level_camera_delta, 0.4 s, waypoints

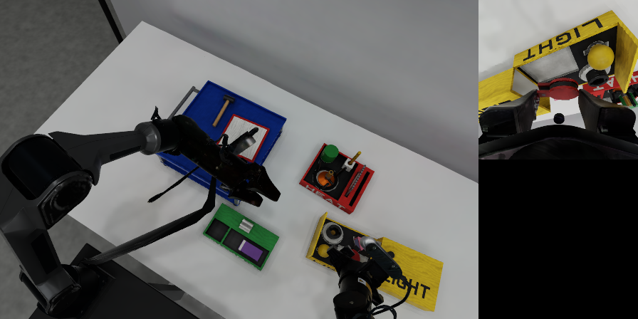R 275 750 66, 37 80 47, -67 -12 74, 53. L 56 626 183, 78 43 -46, -45 89 6, 62. Camera 835, 0 92 39, 100 0 0

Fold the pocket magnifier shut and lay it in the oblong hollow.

R510514500496494487459 L500500500500500500501
